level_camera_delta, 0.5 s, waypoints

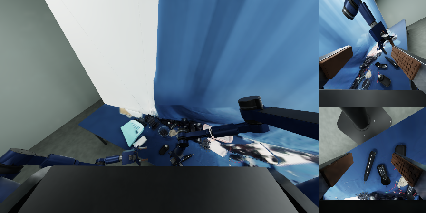R 131 861 209, -5 100 -4, -63 0 78, 75. L -83 725 229, 98 3 17, 12 59 -80, 75. Base. Camera 1067, 1 70 71, 100 -1 0

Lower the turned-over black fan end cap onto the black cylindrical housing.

R500500500 L500500500500500500500 B525502511
